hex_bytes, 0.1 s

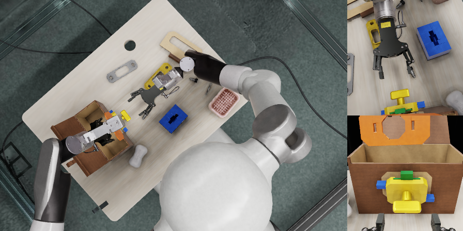R -146 1332 120, -79 10 -61, -61 1 79, 63. L -233 1199 26, 33 91 26, 49 8 -87, 13. Camera 1421, 0 100 6, 100 0 0

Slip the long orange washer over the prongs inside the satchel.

8017FF8048008008001747AA7E48087F67947AAFFF
